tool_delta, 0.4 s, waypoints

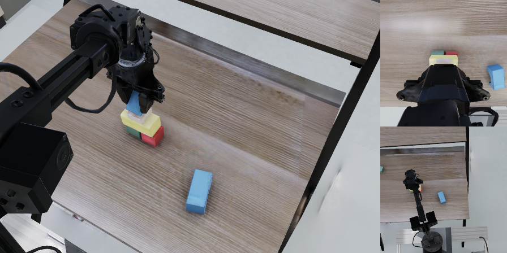R -83 487 359, 0 100 0, 87 0 -50, 29. Camera 592, 0 85 53, 100 0 0

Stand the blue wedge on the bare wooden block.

R499498512499499499493
